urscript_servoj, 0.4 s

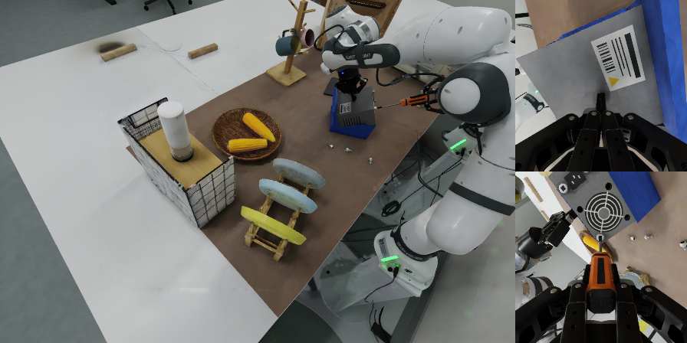R joints 5 -33 70 -145 119 193 54, 287 39 221, 72 46 -52, -67 27 -69, 25. L joints -12 21 -14 -96 -21 96 -118, 482 73 131, -46 -27 -85, 86 11 -50, 0. Camera 254 958 743, 34 -44 -83, -72 -69 8
servoj([0.0937, -0.5682, 1.2148, -2.5285, 2.0779, 3.3749, 0.9512]) # right
rq_move(183) # right
servoj([-0.2026, 0.3606, -0.2446, -1.6840, -0.3672, 1.6741, -2.0565]) # left
rq_move(254) # left

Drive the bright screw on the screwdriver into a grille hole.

servoj([0.0854, -0.5817, 1.2230, -2.5353, 2.0813, 3.3645, 0.9590]) # right
rq_move(254) # right
servoj([-0.2062, 0.3713, -0.2495, -1.6880, -0.3680, 1.6617, -2.0509]) # left
rq_move(255) # left
